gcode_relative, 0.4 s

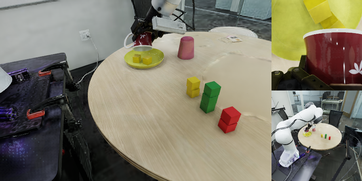R 533 190 90, -36 45 -82, -93 -11 35, 83. Camera 306 -496 375, 20 77 -61, 95 -31 -9

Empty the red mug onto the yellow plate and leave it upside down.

G91 G1 X-2.7 Y-5.6 Z7.9 A14.8 B-5.5 C1.5 S43.0
